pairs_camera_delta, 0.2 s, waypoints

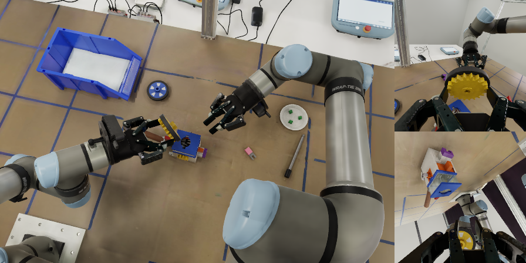R 40 -16 776, -76 63 17, 42 67 -61, 36. L -87 0 723, 85 -30 43, 50 70 -51, 78. Camera 972, 0 -31 -95

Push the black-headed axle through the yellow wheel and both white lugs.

R: position x=+64 y=+34 z=+51 rotation rx=+18.6 ry=+0.7 rz=-7.5 grip=+1 | L: position x=+0 y=+0 z=+0 rotation rx=+0.1 ry=+0.0 rz=+0.0 grip=-25
